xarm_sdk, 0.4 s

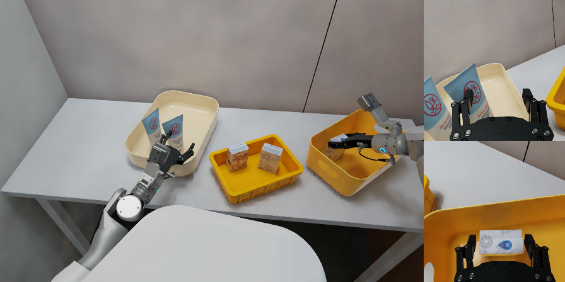R 657 -393 99, 66 38 -65, 50 -87 0, 72. L 589 121 141, 91 -39 9, -36 -89 -29, 72. Camera -13 -10 769, 69 4 -72, 6 -100 0
right.set_servo_cartesian([657.3, -393.2, 98.7, -179.6, -49.5, 29.8])
right.set_gripper_position(842)
left.set_servo_cartesian([588.5, 121.3, 141.0, -73.0, -72.5, -129.5])
left.set_gripper_position(850)

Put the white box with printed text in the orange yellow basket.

right.set_servo_cartesian([644.4, -337.8, 169.5, -179.8, -48.5, 28.9])
right.set_gripper_position(848)
